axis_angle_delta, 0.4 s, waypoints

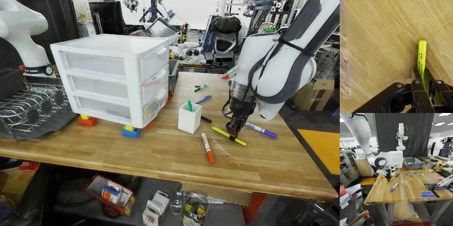R 482 100 15, -3 1 -100, -30 95 1, 10. Camera 185 532 420, 73 -40 -55, -47 -88 2

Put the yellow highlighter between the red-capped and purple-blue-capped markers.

position: 0.1 -0.3 -0.1; rotation: -0.15 -0.73 -0.67 1.5; gripper: 0.0
